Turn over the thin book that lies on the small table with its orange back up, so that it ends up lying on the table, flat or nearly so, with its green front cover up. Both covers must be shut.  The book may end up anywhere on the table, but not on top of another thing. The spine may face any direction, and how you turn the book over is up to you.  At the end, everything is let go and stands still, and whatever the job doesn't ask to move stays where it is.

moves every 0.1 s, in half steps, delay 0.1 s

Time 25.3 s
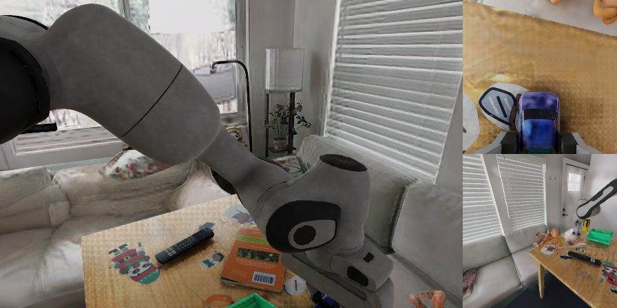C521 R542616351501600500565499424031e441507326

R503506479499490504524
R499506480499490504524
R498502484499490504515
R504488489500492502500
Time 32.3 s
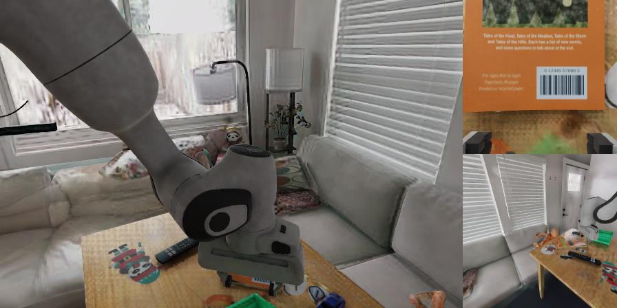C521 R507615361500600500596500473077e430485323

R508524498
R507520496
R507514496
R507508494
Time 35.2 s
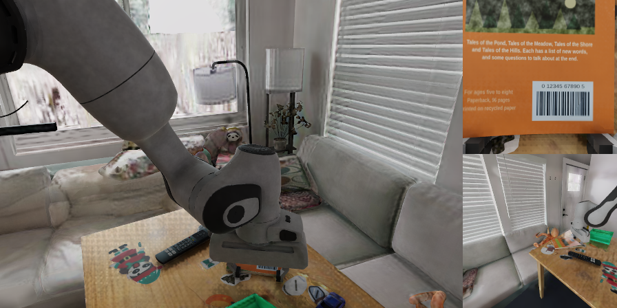C521 R513619373502600500598498483077e434492330

R503504522501488506500
R501504520501490504500
R501504522501488504500
R500504527501488504500
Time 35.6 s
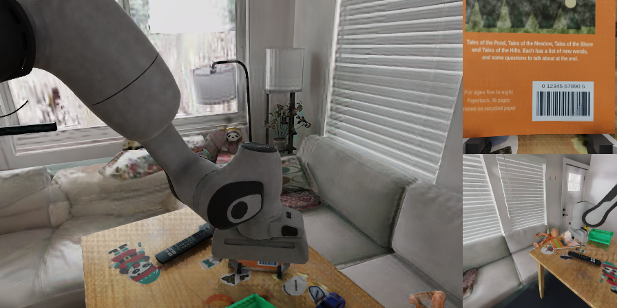C521 R513619376502600499599498486077e434494331

R500504527501488506500
R499504523501490506500
R497504515501492506500
R496504511501494506500
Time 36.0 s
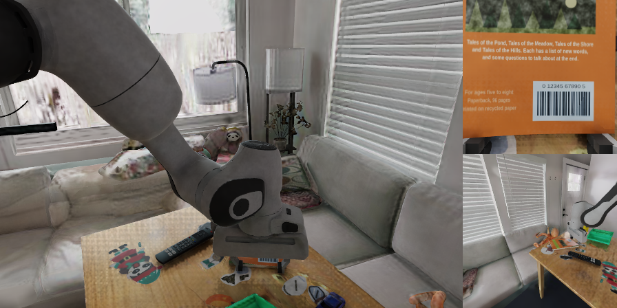C521 R514619378502600499599498488077e435494332

R496504509501494506500
R496504509501494506500
R496504507501494504500
R497504505
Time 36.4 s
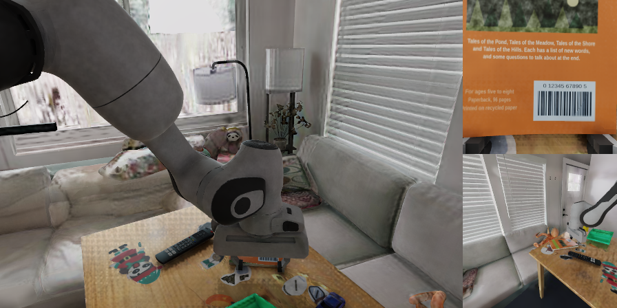C521 R514619379501600499600499490077e435495332

R497504503
R496502501
R498502500
R498502499
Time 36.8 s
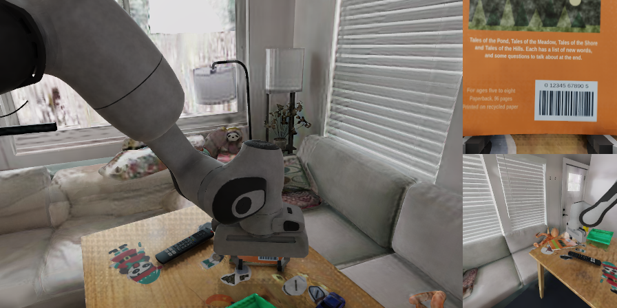C521 R514619380500600499600500492077e435496331

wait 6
R499502515500496500500
R501502529500492500500
R502502545500488500500
R505502554500486500500
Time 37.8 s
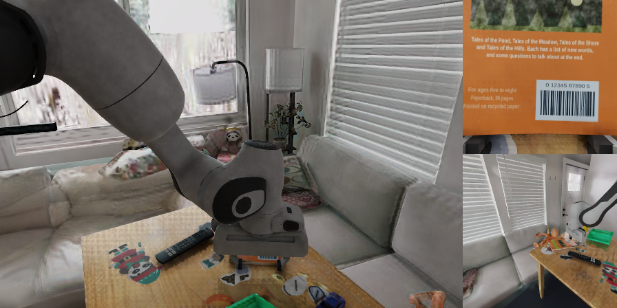C521 R514619381500600500600500493077e435496331

R508502562500486500500
R510502561500484500500
R500500500500500500500
R500500500
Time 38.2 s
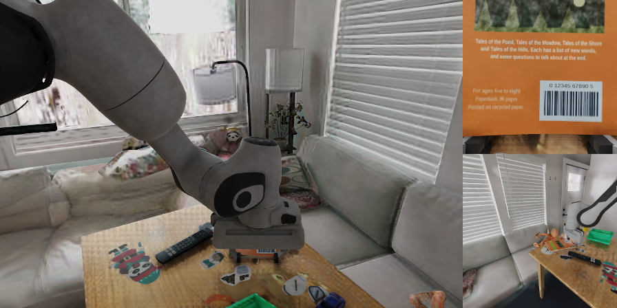C521 R513619386499600500600501498077e436497333

R500500492
R500500492
R505498488
R509496488
R511494485498506499500
R511494485
R511494485
R511494485
R511494485
R511494487
R511496487
R510496489
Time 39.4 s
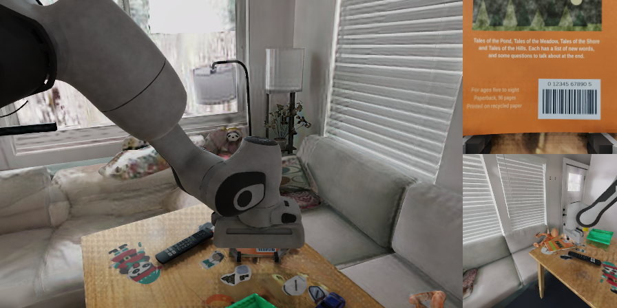C521 R513619386499600500600501497077e436497333

R507494494
R502494500
R501494504
R499494506
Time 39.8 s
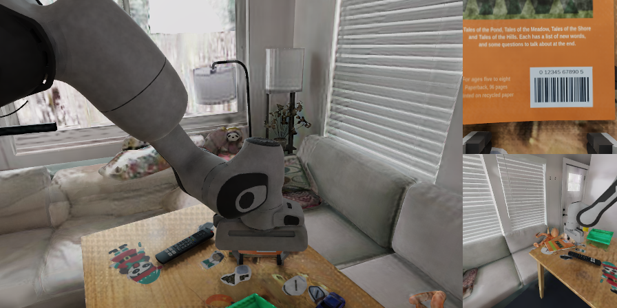C521 R515619384500600500600500495077e436497333

R499494506
R499496506
R497496507
R497496505
R499498502
hold
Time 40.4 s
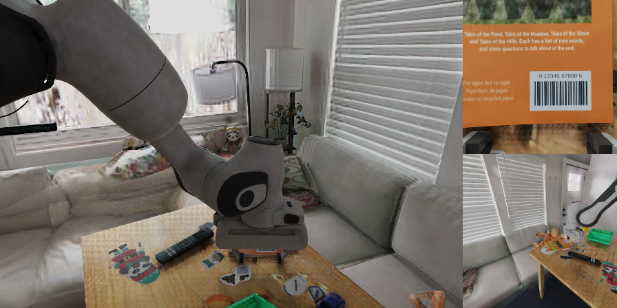C521 R515619385500600500600500496077e436497333

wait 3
R498500511500496500500
R499502521
R500502533500492500500
R499504539500490500500
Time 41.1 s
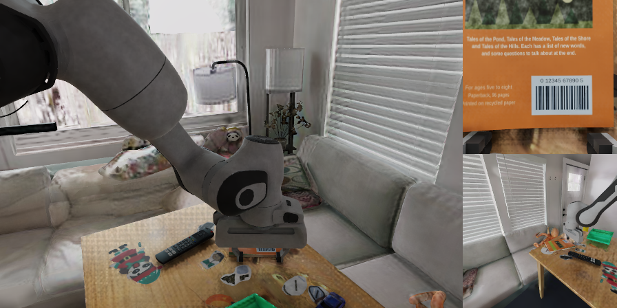C521 R514618386500600499600500496077e436497334

R500506543502488500500
R502508543502488500500
R502512543502488500500
R502512543502486500500
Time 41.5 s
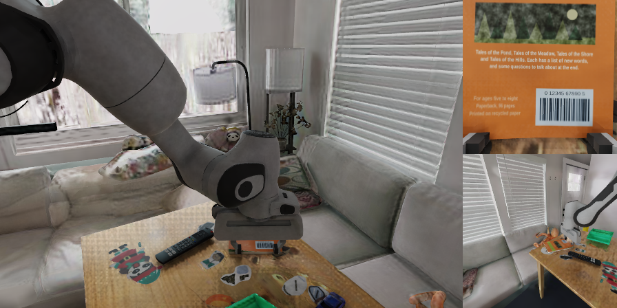C521 R514617391500600499600500499077e435498336

R502512543502486501500
R502512545502484501500
R502514545502484501500
R502512545502484500500
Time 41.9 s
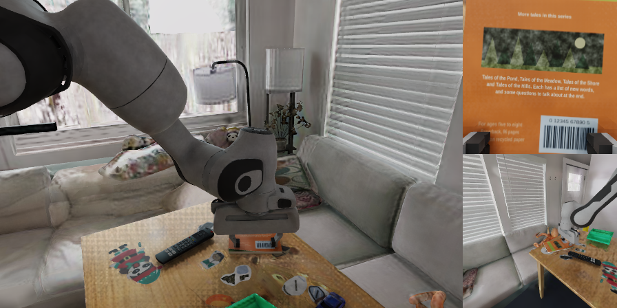C521 R513617398500600499600500503077e435500339

R502512543502484500500
R502512543502484500500
R502512543500484500500
R502512543500484500500
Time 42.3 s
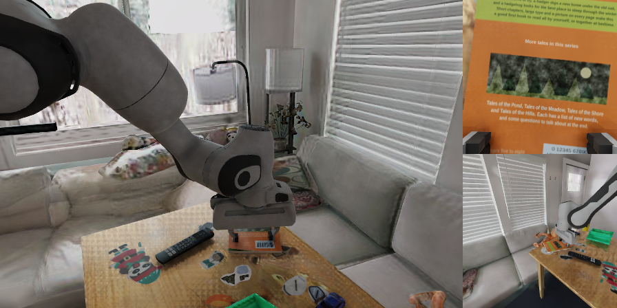C521 R512617403500600499600500508077e435501342

R502512543500484500500
R501512541502484500500
R501512541502484500500
R501514541502484500500
